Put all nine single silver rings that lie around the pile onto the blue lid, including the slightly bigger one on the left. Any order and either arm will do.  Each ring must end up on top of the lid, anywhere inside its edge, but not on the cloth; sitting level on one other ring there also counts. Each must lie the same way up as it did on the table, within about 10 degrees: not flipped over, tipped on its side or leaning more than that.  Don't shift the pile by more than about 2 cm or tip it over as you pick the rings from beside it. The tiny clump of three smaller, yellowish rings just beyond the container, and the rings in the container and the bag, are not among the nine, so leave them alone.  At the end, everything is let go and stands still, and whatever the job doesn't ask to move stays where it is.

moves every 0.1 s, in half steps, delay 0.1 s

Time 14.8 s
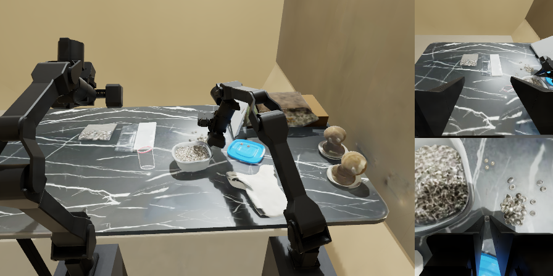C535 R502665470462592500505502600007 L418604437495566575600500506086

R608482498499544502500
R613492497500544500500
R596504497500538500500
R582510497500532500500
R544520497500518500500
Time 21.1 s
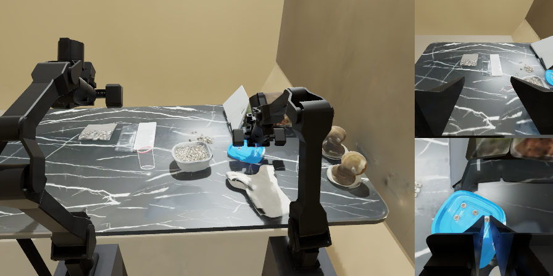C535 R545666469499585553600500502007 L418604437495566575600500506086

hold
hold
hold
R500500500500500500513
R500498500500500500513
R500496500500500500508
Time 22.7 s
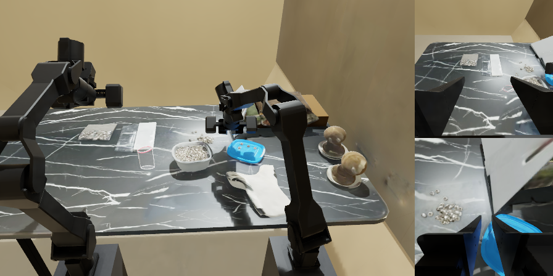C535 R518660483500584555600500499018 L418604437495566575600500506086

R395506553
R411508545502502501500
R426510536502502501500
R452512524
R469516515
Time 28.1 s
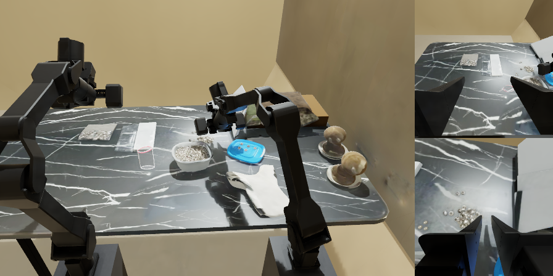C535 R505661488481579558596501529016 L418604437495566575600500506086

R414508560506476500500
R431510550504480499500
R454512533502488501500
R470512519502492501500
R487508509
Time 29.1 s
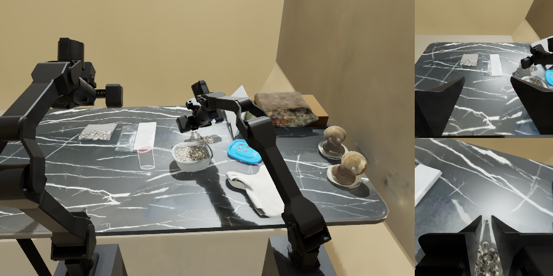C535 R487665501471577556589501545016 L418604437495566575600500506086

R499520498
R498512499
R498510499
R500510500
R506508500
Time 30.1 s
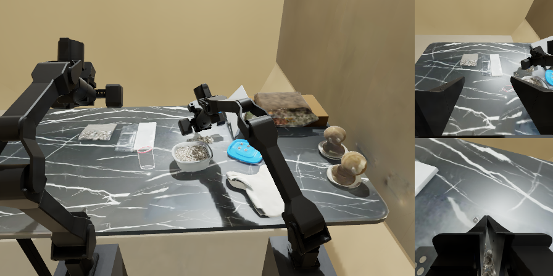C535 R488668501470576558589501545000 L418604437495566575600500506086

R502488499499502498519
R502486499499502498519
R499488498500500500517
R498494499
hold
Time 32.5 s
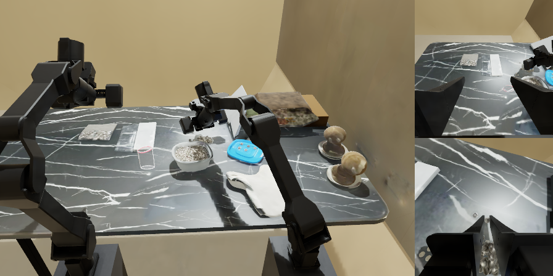C535 R492664497471577557590501545007 L418604437495566575600500506086

R582490418
R586494417500502500500
R586496417
R586500419500502500500
R582502418
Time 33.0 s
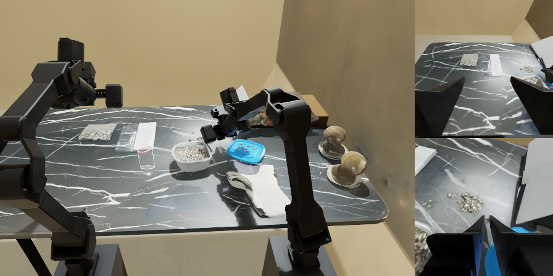C535 R511662479472577557590501543007 L418604437495566575600500506086

R568508431500502500500
R556510445
R531518471
R511524489
R501518498
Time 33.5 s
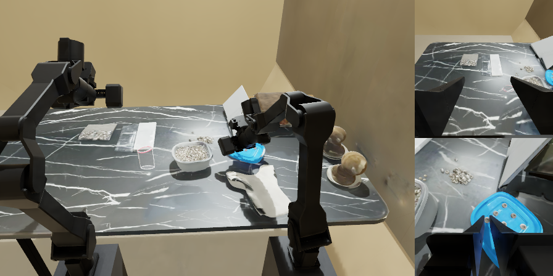C535 R527664464473577557591501542007 L418604437495566575600500506086

R500510500
hold
hold
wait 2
R500498500500500500513
R500498500500500500513
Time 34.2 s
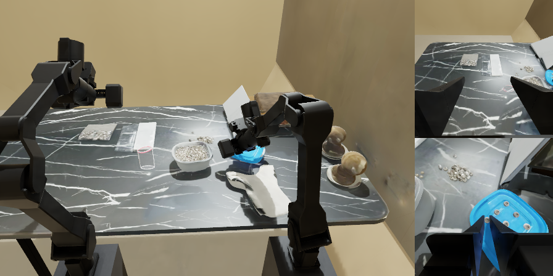C535 R527666464472577557591501542009 L418604437495566575600500506086

R500496500500500500508
R500496500
R498482501
R497468503
R466466528
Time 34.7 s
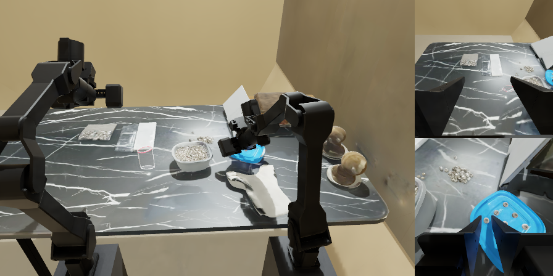C535 R526664464472577557591501542017 L418604437495566575600500506086

R435476551502498501500
R414486568
R408494573500496500500
R408496575
R406500574500496500500
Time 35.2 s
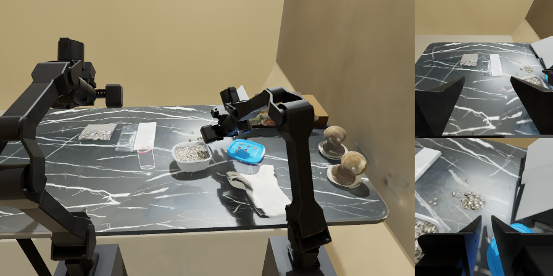C535 R511660477471577557590501544017 L418604437495566575600500506086

R410504573500496500500
R413506570
R426508559500496500500
R439512550
R458516532
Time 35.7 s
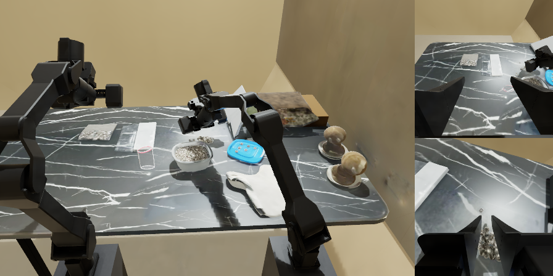C535 R488662496469577556588501547017 L418604437495566575600500506086

R476516520
R490510508
R496504501
hold
hold
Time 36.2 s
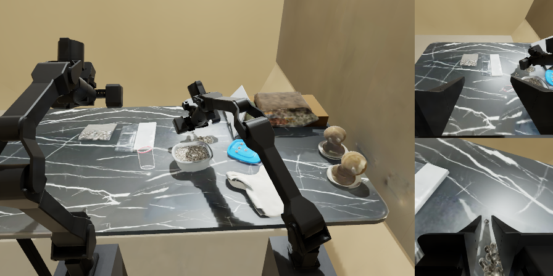C535 R483665499469577556588501548017 L418604437495566575600500506086

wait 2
R502510499
R502520499
R502522501
R500522500
R500516500
R500514500
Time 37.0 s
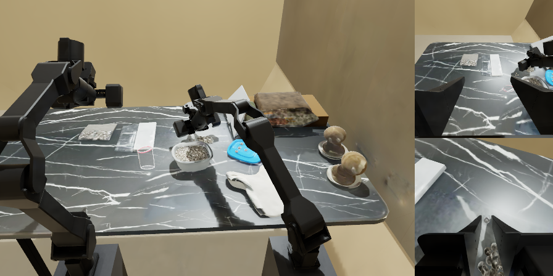C535 R483669499469577556588501548017 L418604437495566575600500506086

R500508500500500500490
R500504500500500500490
hold
R501506498
R501486498
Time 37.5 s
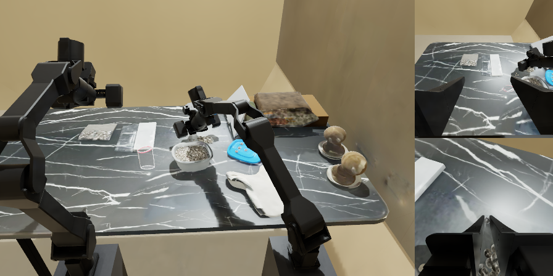C535 R483669499469577556588501548008 L418604437495566575600500506086

R503468497
R537460477
R569460458
R596474445500504500500
R603482439
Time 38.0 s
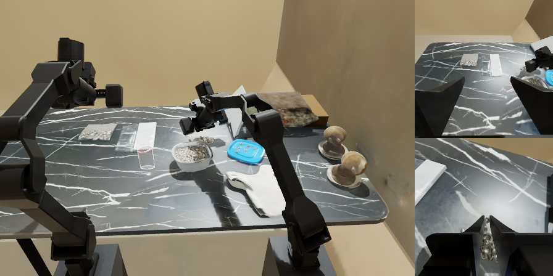C535 R490663495469577556588501547008 L418604437495566575600500506086

R606490435
R608494436500502500500
R608496436500504500500
R606498435
R604504437500504500500
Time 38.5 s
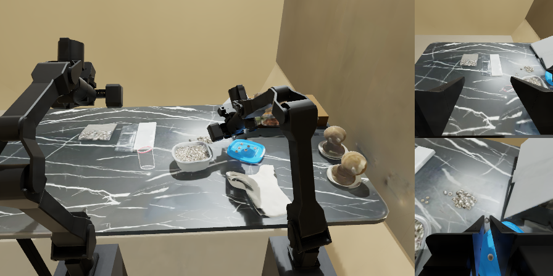C535 R520660477471578556590501544008 L418604437495566575600500506086

R604508437
R588514449
R572520457502502499500
R537524477
R513530491
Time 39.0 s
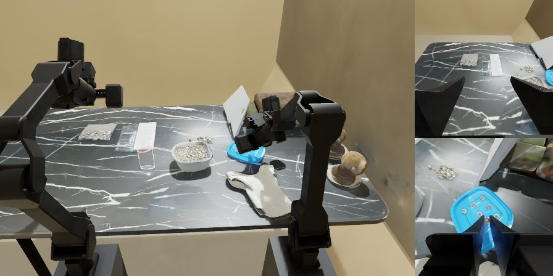C535 R540662465473577557591501542008 L418604437495566575600500506086

R500520500
R500510500
hold
hold
hold
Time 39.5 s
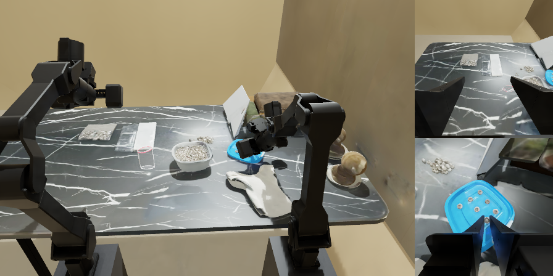C535 R542666463473577558591501542008 L418604437495566575600500506086

hold
R499500502500498500511
R499498502500500500511
R499496502500500500507
R500496500
R498478501
R493462502
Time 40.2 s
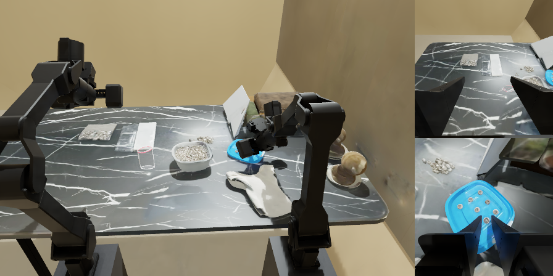C535 R542665464473577557591501542017 L418604437495566575600500506086

R452460518496506501500
R415466533492510498500
R387478542492512498500
R383490543490512497500
R380496545490514497500
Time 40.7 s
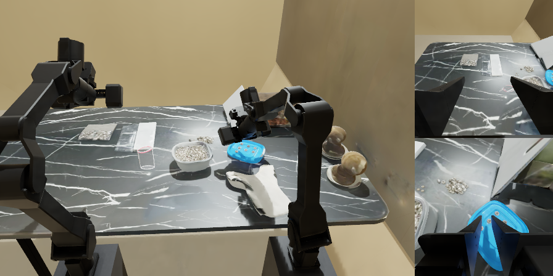C535 R528658469477580556593501537017 L418604437495566575600500506086

R378500544490514497500
R382506545490512497500
R385512544490512497500
R401516538492512498500
R417518532492510498500
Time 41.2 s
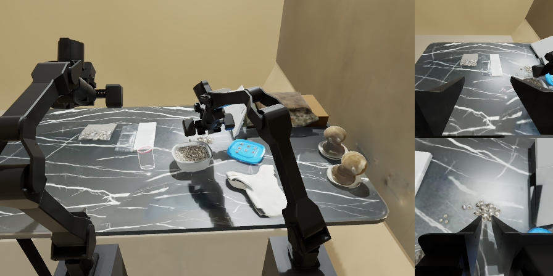C535 R495660481486585550597501526017 L418604437495566575600500506086

R447522521494506498500
R470522513
R488516505
R498504501
hold
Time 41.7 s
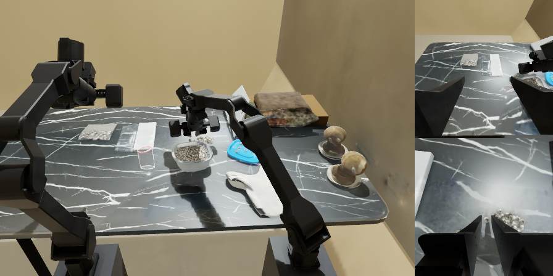C535 R485665485489587548598500522017 L418604437495566575600500506086

hold
R500510500500500500483
R502518499500500500483
R502520499
R502516499
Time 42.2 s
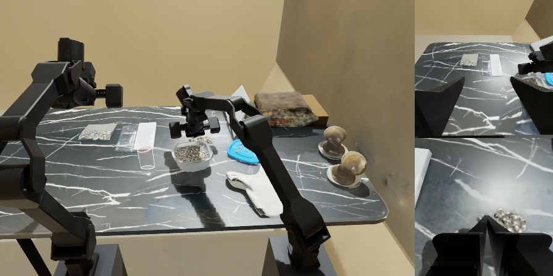C535 R485667485489587548598500522000 L418604437495566575600500506086

R500510500
R500510500
R500506508
R500506516502500501500
R493504525508498502500
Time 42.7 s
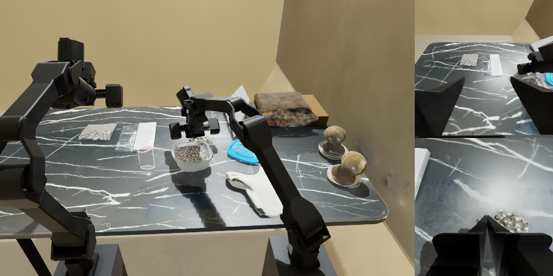C535 R485668486488586549598501522000 L418604437495566575600500506086

R486504529514496502500
R485504525510496501500
R489504520506498502500
R494498509
R498494501
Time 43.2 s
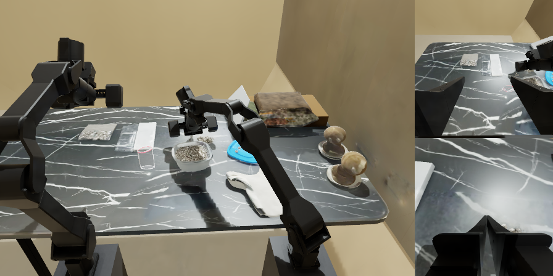C535 R483668492486582556597501523000 L418604437495566575600500506086

R501490496498498499519
R501486496498500499519
R501490498500500500517
R500494500
hold
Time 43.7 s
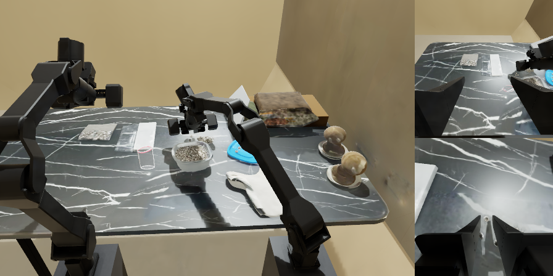C535 R483666492486582555597501524020 L418604437495566575600500506086

hold
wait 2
R500506500
R499510502
R500518500
R500520500
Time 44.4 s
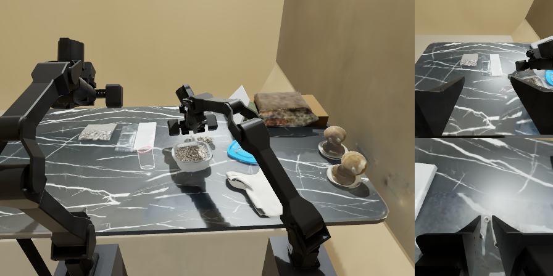C535 R482667492486582555597501524019 L418604437495566575600500506086

R500520500
R500514500
R500508500500500500487
R502506501498500499487
R501504498
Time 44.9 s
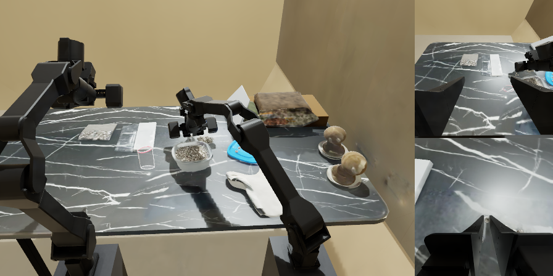C535 R483669492486582555597501524008 L418604437495566575600500506086

hold
R502484499
R505464497
R540456475
R574458454
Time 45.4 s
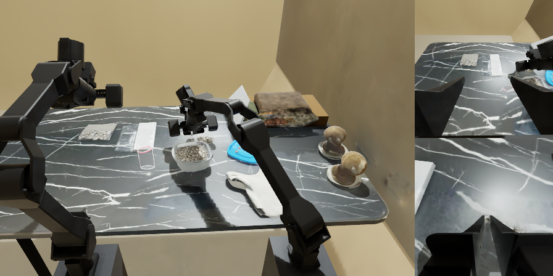C535 R484665491486583554597501524007 L418604437495566575600500506086

R601476438
R609484434501502498500
R612492431
R612498431
R611504432
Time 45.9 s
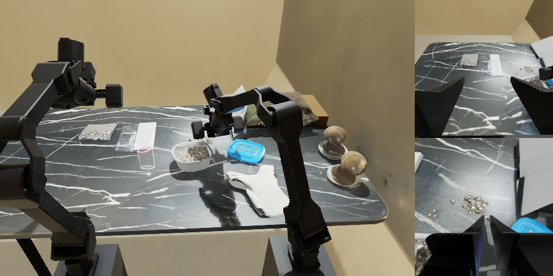C535 R509660476487583555597500523007 L418604437495566575600500506086

R609508434500502500500
R592516442
R577522452
R542528474
R515532490
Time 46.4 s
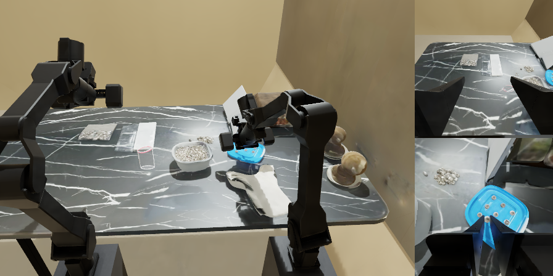C535 R532663462487583555598500522007 L418604437495566575600500506086

R501522498
R501514498
R500504500
hold
hold
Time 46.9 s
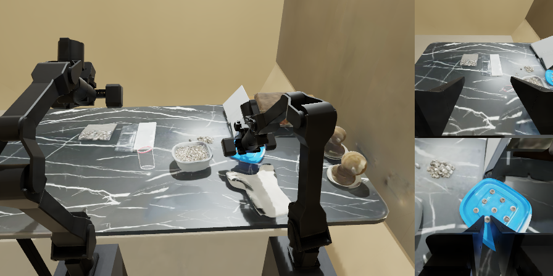C535 R533666461487582555597500523007 L418604437495566575600500506086

hold
R500500500500500500514
R500500500500500500514
R500496500500500500509
hold
R498480501
R495464503
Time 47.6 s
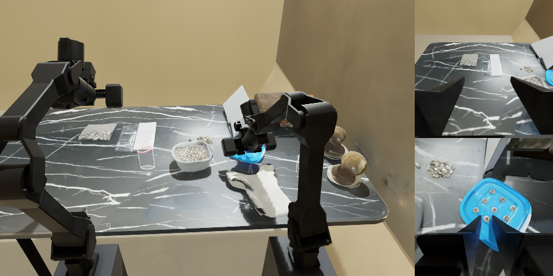C535 R533666461487583555597500523019 L418604437495566575600500506086

R462458519498502499500
R427462532498504499500
R399472543496506501500
R393486546494506500500
R390492549496506501500
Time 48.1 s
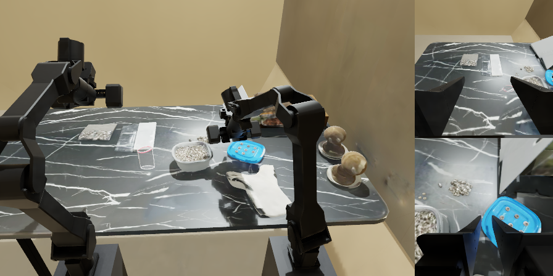C535 R520658467488583554598501521019 L418604437495566575600500506086

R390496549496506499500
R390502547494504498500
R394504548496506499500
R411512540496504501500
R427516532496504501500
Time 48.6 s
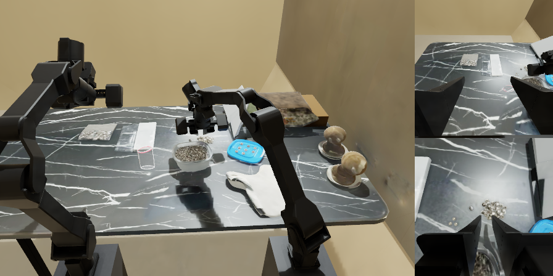C535 R490659480492586550599500515019 L418604437495566575600500506086

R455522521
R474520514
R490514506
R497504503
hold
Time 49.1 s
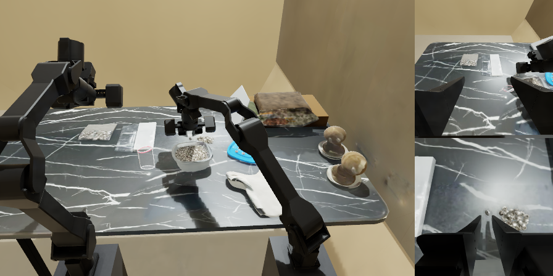C535 R482664484493587548599500514019 L418604437495566575600500506086

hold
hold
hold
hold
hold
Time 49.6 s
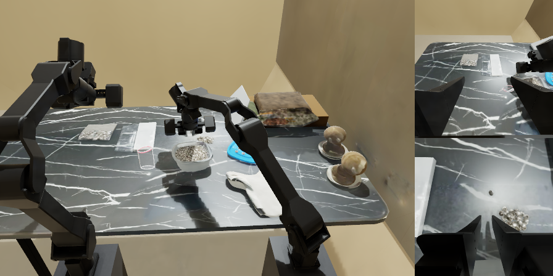C535 R482663484493587548599501514019 L418604437495566575600500506086

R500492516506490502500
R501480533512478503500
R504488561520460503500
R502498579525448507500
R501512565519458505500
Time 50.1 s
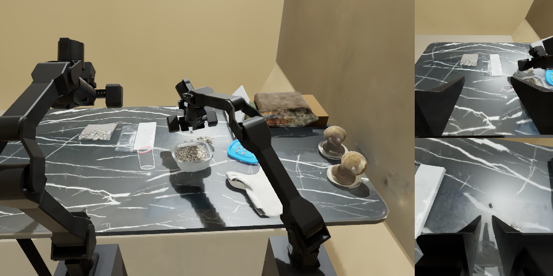C535 R482661492480582554595501532019 L418604437495566575600500506086

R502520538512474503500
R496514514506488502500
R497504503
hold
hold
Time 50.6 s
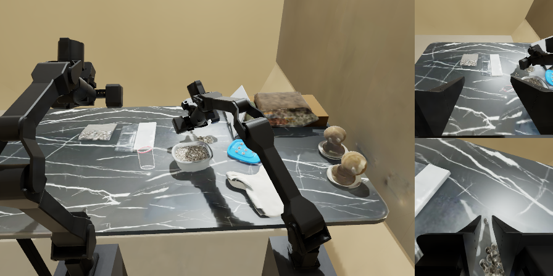C535 R482665499468577555587501549019 L418604437495566575600500506086

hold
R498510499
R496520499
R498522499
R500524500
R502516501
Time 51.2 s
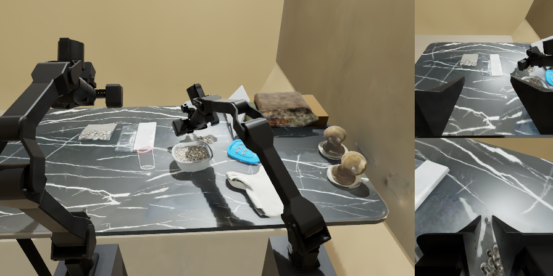C535 R482667499468577556587501549019 L418604437495566575600500506086

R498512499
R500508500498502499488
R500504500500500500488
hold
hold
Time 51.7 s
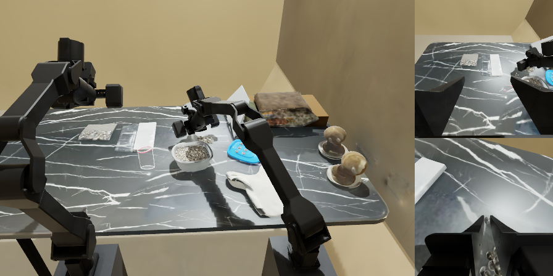C535 R482669499469577556588501548009 L418604437495566575600500506086

R503484497
R505466495
R538466473498502499500
R571470451
R594488434500504500500
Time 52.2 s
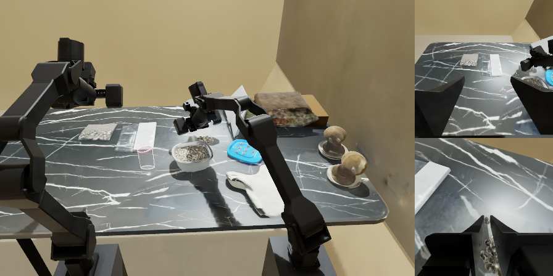C535 R487664495469577555588501548009 L418604437495566575600500506086

R602492430
R602492428502504499500
R603496426
R603498424500504500500
R603498426
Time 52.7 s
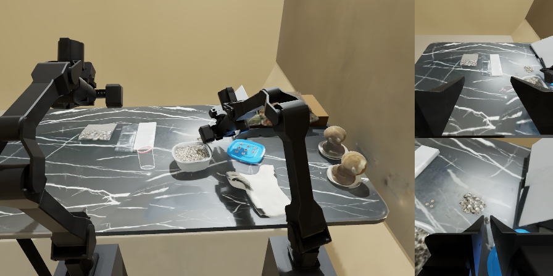C535 R512662478471577556590501545009 L418604437495566575600500506086

R600502427500504500500
R600504429
R585508438
R572510449500502500500
R541518472
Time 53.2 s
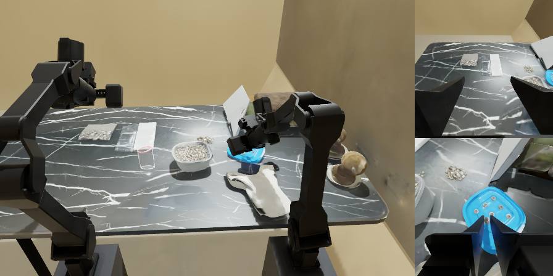C535 R536662460472577557591501542009 L418604437495566575600500506086

R518524488
R502518499
R500510500
hold
hold
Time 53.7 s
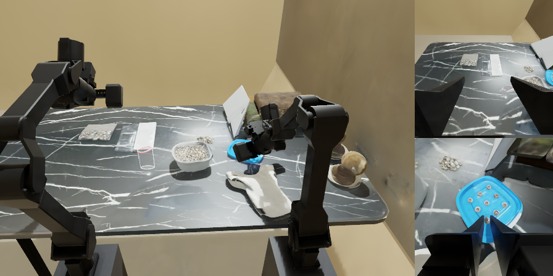C535 R539666458473577557591501542009 L418604437495566575600500506086

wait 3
R501500498500500500511
R502500499500500500511
R500496500500500500508
R498496499
R500482500
